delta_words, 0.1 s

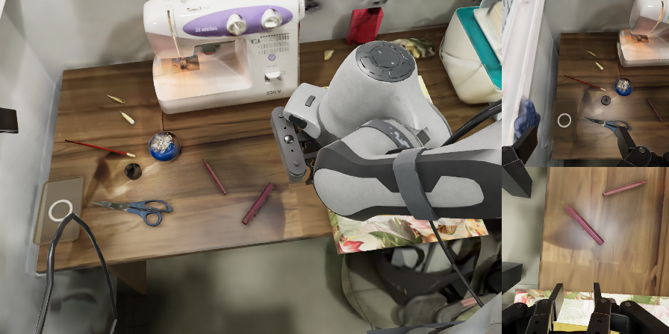R 91 699 370, -16 98 11, -24 -14 96, 37. L -392 456 316, -6 86 50, 99 0 11, 88. Camera 873, -3 88 48, 100 3 0

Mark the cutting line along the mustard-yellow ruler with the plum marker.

R left 37 down 33 away 13 tipnear 1 ccw 13 tipright 3 close 4
